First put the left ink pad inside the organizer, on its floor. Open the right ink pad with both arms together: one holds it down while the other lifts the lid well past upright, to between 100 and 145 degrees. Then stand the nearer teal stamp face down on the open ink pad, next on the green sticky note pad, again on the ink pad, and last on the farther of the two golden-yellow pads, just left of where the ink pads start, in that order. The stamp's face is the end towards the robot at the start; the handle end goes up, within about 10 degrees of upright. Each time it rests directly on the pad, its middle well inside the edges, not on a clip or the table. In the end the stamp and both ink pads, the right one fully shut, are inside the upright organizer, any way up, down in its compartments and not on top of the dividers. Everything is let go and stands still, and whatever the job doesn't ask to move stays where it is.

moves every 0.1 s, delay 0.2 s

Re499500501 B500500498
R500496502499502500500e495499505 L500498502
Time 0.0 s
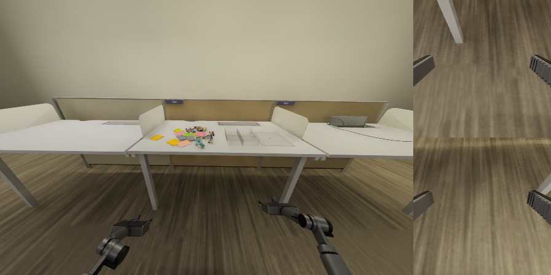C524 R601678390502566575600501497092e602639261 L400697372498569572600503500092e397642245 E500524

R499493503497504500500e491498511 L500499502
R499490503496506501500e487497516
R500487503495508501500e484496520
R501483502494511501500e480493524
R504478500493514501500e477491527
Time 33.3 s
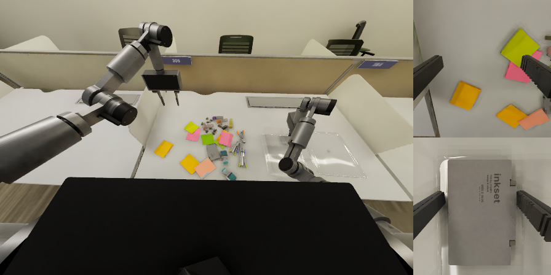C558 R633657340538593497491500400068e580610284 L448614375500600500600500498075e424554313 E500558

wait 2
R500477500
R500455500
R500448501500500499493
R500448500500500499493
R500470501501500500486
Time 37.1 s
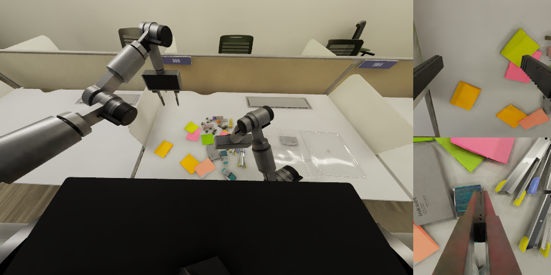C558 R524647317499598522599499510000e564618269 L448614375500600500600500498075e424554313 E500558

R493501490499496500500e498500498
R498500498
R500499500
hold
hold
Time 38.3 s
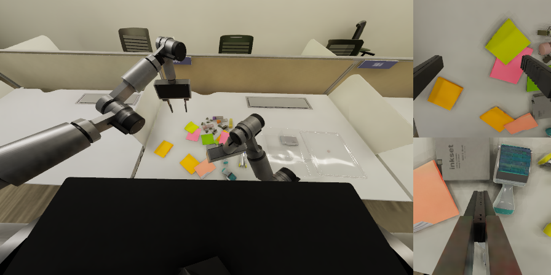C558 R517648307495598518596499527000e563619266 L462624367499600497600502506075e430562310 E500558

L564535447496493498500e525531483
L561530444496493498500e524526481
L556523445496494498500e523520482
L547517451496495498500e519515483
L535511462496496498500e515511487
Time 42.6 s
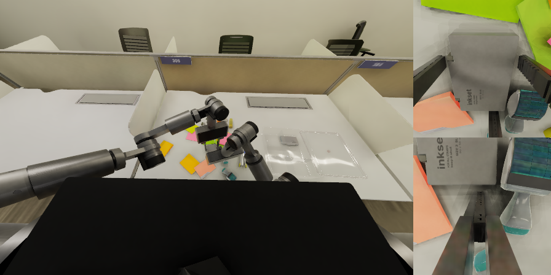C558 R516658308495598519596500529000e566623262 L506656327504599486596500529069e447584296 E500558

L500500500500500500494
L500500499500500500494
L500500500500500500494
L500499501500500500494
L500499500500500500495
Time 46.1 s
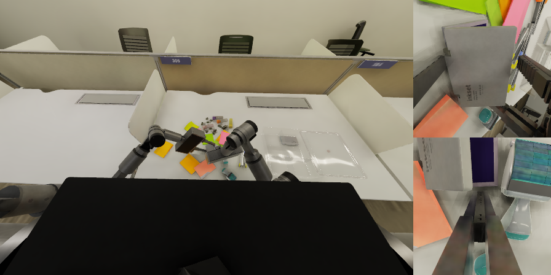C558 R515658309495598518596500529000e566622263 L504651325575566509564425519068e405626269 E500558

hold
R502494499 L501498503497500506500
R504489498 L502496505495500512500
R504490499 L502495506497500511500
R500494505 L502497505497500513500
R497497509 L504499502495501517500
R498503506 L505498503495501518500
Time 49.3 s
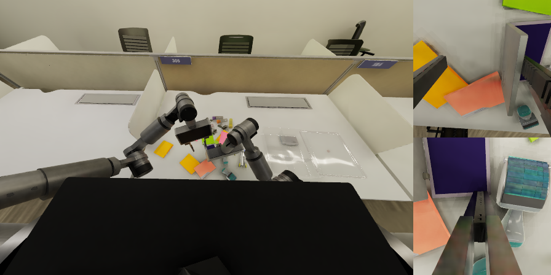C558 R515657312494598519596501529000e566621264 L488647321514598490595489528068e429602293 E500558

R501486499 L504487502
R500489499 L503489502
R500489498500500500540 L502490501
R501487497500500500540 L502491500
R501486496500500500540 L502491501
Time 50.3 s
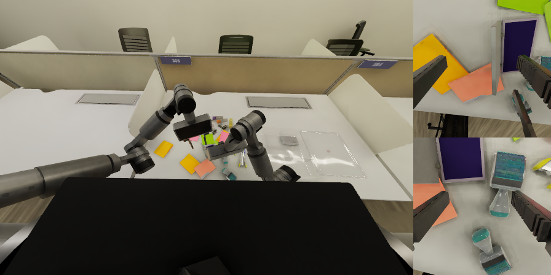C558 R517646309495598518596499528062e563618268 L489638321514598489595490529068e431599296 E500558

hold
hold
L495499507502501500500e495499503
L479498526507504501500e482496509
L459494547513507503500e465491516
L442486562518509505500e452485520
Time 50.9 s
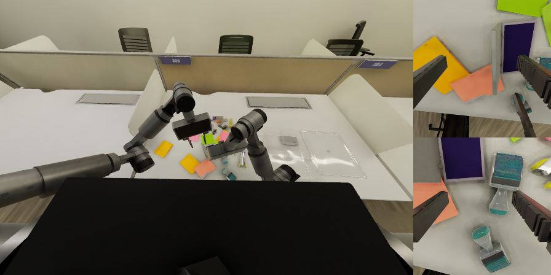C558 R517645308495598518596499529062e562617269 L486637324513599491596489526068e428597297 E500558

L432477568520511507500e445480520
L428469566520511508500e443475517
L432465556518510508500e447474512
L443468542514507508500e458477507
L465479524509504506500e475485503
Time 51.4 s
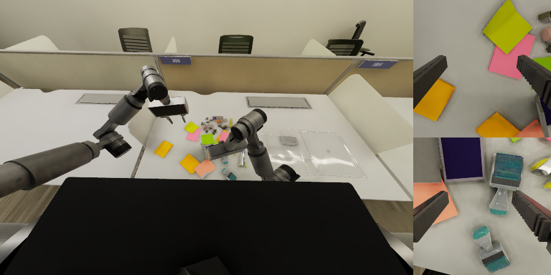C558 R517645308495598518596499529062e562617269 L455626357505597523600494504068e404589306 E500558

L487491509503502502500e491494501
L497498502
hold
hold
hold
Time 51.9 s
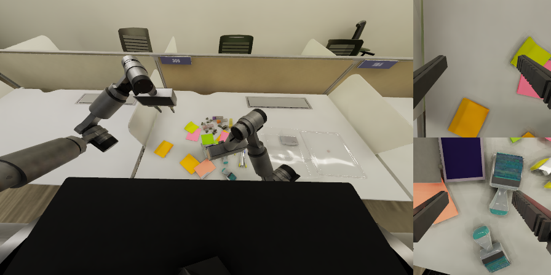C558 R517645308495598518596499529062e562617269 L443619366501594533600500497068e394583308 E500558

R499500498499498500500e501499501
R497501494498495499500e502497506
R496501489496491498500e504494512
R497501484493487496500e505491517
R500501481491485495500e505488520
R505500480490485494500e507487521
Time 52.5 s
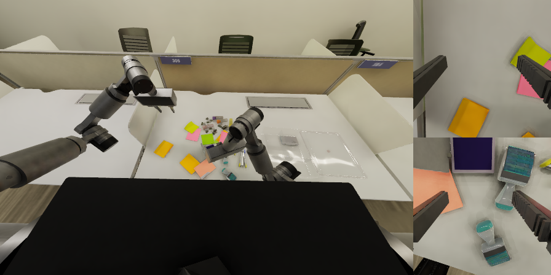C558 R515645305495599513592500538062e563616273 L443619366501594533600500497068e394583308 E500558

R511499480490486493500e507485522
R515497481489487492500e507485521
R517495484490488492500e506484520
R516494488491491493500e506486516
R513494492493494495500e504489512
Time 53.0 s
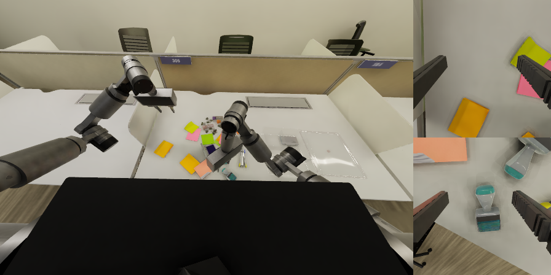C558 R520645294507600493579499562062e567609283 L443619366501594533600500497068e394583308 E500558

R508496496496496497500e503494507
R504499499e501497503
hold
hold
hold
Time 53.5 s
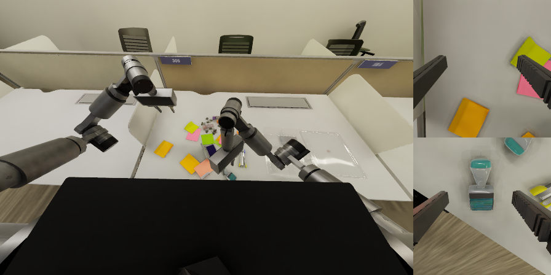C558 R524643290514598485573500568062e568605288 L443619366501594533600500497068e394583308 E500558

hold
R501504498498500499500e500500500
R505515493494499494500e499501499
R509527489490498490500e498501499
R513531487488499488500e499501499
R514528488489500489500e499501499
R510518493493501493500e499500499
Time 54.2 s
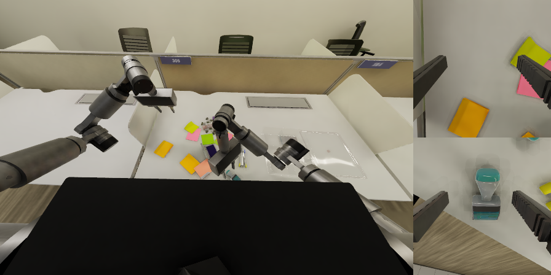C558 R528651287525593474572500569062e569605288 L443619366501594533600500497068e394583308 E500558

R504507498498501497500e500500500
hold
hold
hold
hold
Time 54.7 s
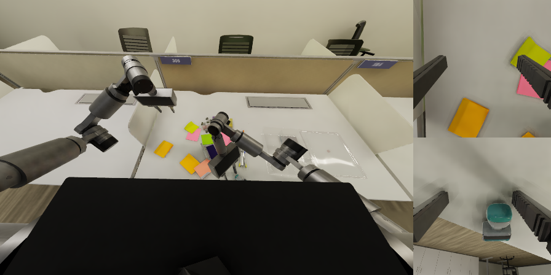C558 R531658284533588466573500569062e568605288 L443619366501594533600500497068e394583308 E500558

R500482500
R500465500
R499477500
R500495500
hold
hold
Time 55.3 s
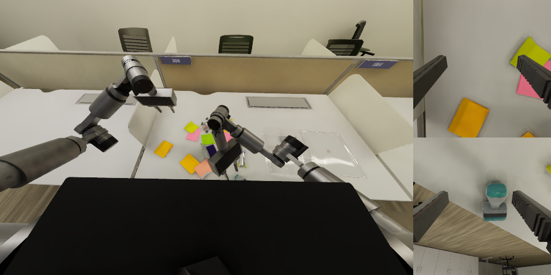C558 R531649285533588466573500569062e567602290 L443619366501594533600500497068e394583308 E500558

R500499501501500501500e503499501
R502496502503500504500e510499504
R505493503506500507500e519499507
R508491503508499508500e527498510
R512490500509498509500e531497510
R516491496508498508500e533497509
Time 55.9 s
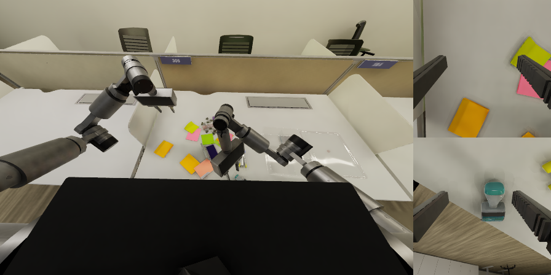C558 R532647285526592472573500569062e573603291 L443619366501594533600500497068e394583308 E500558

R519492492506498507500e531497507
R517494492505498505500e524497505
R511497495503498502500e515498503
R505499498e505499501
hold
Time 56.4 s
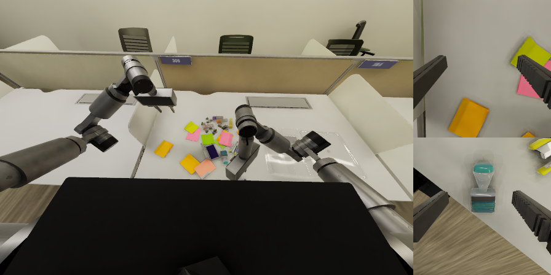C558 R540643282516598484570500572062e587601295 L443619366501594533600500497068e394583308 E500558

hold
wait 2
R503509497497501497500e499506496
R511529490489502489500e495517486
R520543483484501483500e492524479
R518535483487500486500e494519482
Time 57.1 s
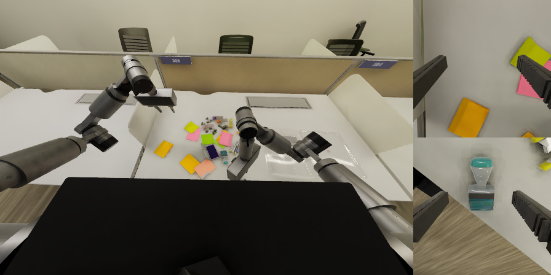C558 R542647281520596480570500571062e587603294 L443619366501594533600500497068e394583308 E500558

R508514492494501494500e497508492
R501502498
hold
hold
hold
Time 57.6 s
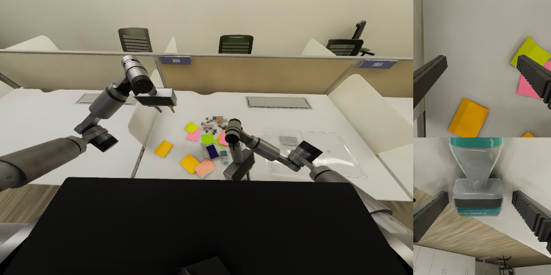C558 R547658276533588466571500571062e585609288 L443619366501594533600500497068e394583308 E500558

R500500500500499500493
R500500500500499500493
R500499500500500500486
R500499500500500500486
R500500500500500500486
R500500500500500500486
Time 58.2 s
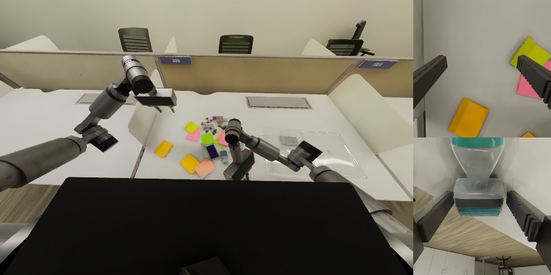C558 R547658276533588466571500571049e585609288 L443619366501594533600500497068e394583308 E500558

R500500500500500500486
R500500500500500500486
R500499500500500500493
R500499500500500500493
R500476501506500506493
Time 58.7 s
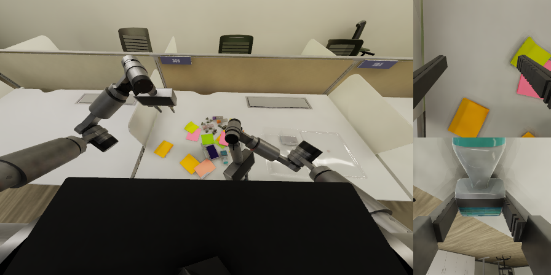C558 R547658276533588466571500571036e585609288 L443619366501594533600500497068e394583308 E500558

R499453501511500511490
R500470501507500507490
R501493501
hold
hold
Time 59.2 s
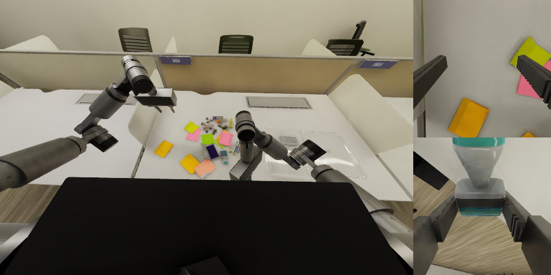C558 R547646276524594475571500571036e586608289 L443619366501594533600500497068e394583308 E500558

hold
R494499504502499504490e502500500
R480495514508498515490e508500500
R467486528515497526490e515500500
R461474539521496532490e519500500
R465463543525497530490e520500499
R475461539523498524490e516499499
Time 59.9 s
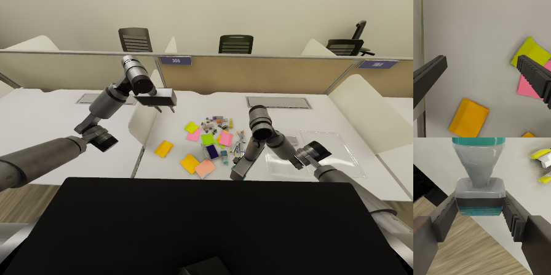C558 R537641285498600493567507574036e590608289 L443619366501594533600500497068e394583308 E500558

R486472525515499515490e511500499
R495488510506500506490e504499500
R500497502
hold
hold
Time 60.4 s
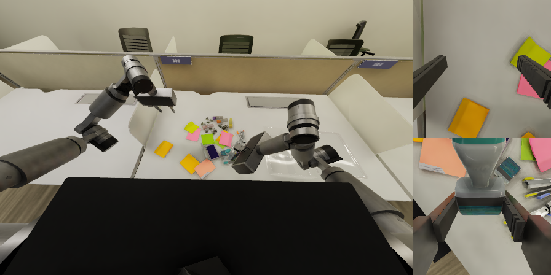C558 R527628298468593520562505578036e597608288 L443619366501594533600500497068e394583308 E500558

hold
R499500500e500500500
R495502502501500501490e502501499
R491503504501500503490e506503497
R488504506501500505490e510504494
R485505508502499507490e513506492
R483506510502499508490e515507491
R482507512503500508490e517507490
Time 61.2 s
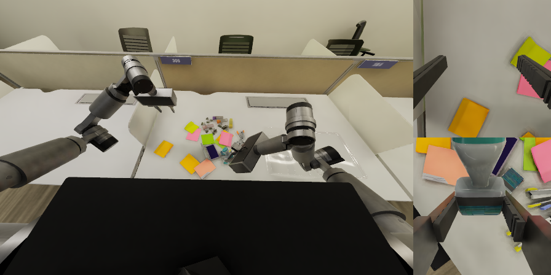C558 R523629301462590522561506579036e599609287 L443619366501594533600500497068e394583308 E500558

R481507514504500509490e518507489
R483507515505499510490e520507486
R484507515506499510490e521507485
R485507516506500510490e521506485
R487506516506500510490e521505484
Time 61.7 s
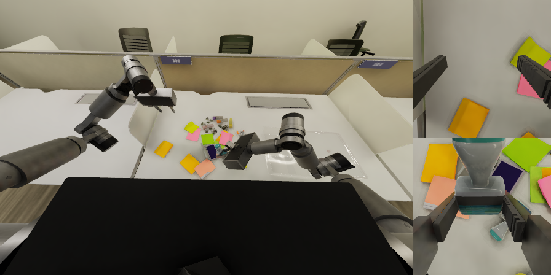C558 R513632308447580528559510580037e609613280 L443619366501594533600500497068e394583308 E500558

R490505515507500509490e521504484
R493505514508500508490e521504483
R495504513508499508490e521503482
R497504511508499508490e521502482
R499503509508500508490e519501482
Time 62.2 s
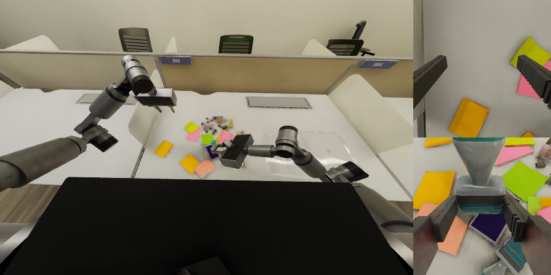C558 R507635316434564538556509582037e620616271 L443619366501594533600500497068e394583308 E500558

R501502507508500506490e517500484
R502502505507499505490e515499486
R502501503507499505490e514499486
R503501502506500504490e512499488
R503501501504500503490e509499491
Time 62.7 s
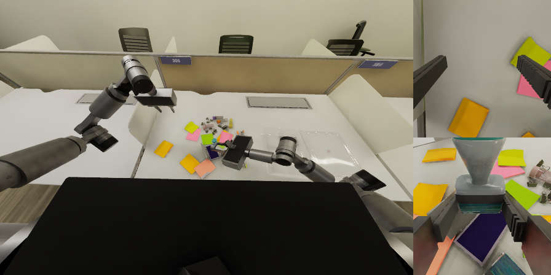C558 R507636321426549546554503584037e629616263 L443619366501594533600500497068e394583308 E500558

R502500500503500502490e507499493
R501500500e504499496
Re502499498
hold
hold
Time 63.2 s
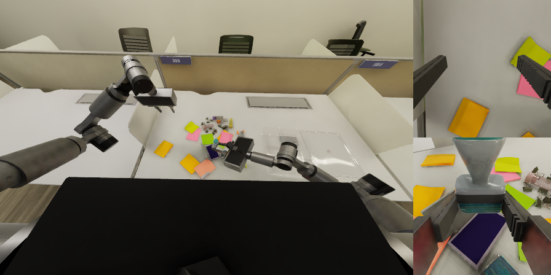C558 R508636321424543549554500584037e633616258 L443619366501594533600500497068e394583308 E500558

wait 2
R499509501e500502496
R498530501e498506488
R498545500e497509482
R499538498e497508485
R500516498e499503493
R500503499
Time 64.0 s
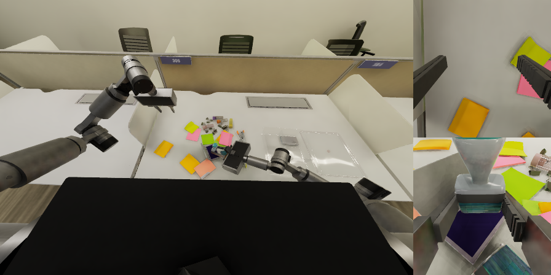C558 R508650321425544549554499584037e632618254 L443619366501594533600500497068e394583308 E500558

hold
hold
hold
R500499500500500500514
R500499500500500500512
R500500500500500500505
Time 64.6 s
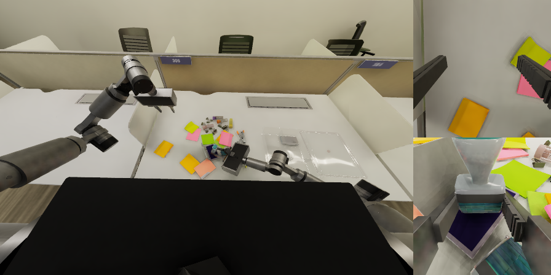C558 R508652321424543549554499584039e631619253 L443619366501594533600500497068e394583308 E500558

hold
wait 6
R499497501
R498494501
R499496500500500500493
R500499500500500501493
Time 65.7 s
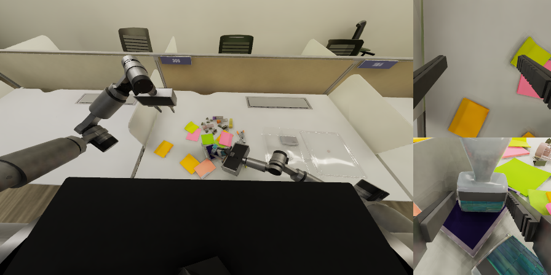C558 R508652321425544549554500584048e631619253 L443619366501594533600500497068e394583308 E500558

R500500500500500501486
R500499501500500500486
R500500501500500500486
R501500500500500500493e498502496
R500499500500500500493e498502496
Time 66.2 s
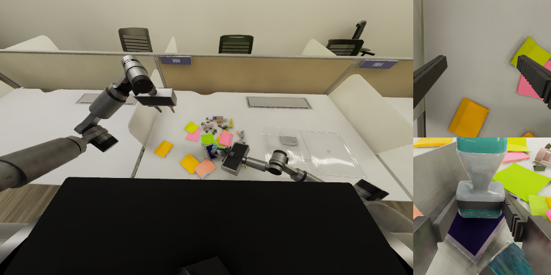C558 R507650321424543549554500584037e631619253 L443619366501594533600500497068e394583308 E500558

R500485500500500500493
R500470500
R499480500
R500496501
R500499500
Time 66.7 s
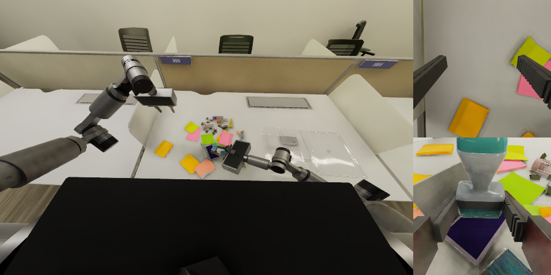C558 R507644321424543549554500584037e631619253 L443619366501594533600500497068e394583308 E500558

hold
hold
hold
R499500506e496501502
R495502523500501499490e487504508
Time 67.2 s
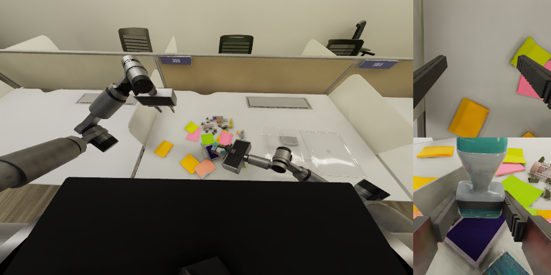C558 R507643321424543549554500584037e630620254 L443619366501594533600500497068e394583308 E500558

R489502539e475507515
R485502546e468507518
R483500544e467506518
R484499534e471504515
R488498520e481502509
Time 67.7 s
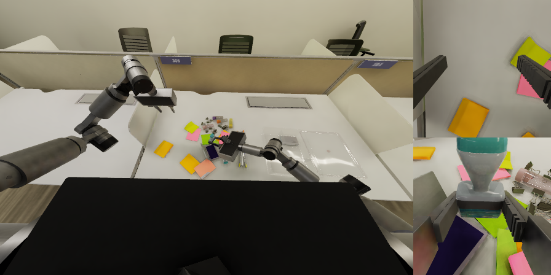C558 R503645338425544550555498584037e621622260 L443619366501594533600500497068e394583308 E500558

R495499507e493501503
R498499501
hold
hold
hold
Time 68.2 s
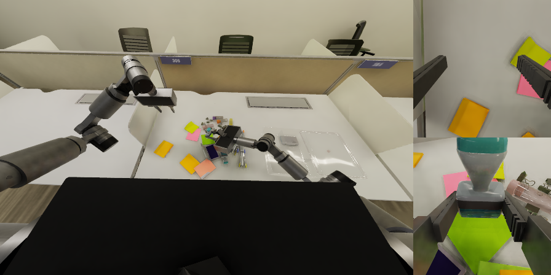C558 R499645346425544549555499584037e613623264 L443619366501594533600500497068e394583308 E500558

hold
R499507499e500502496
R499521499e498504492
R499524499e499504492
R499512499e500502496
R500502500
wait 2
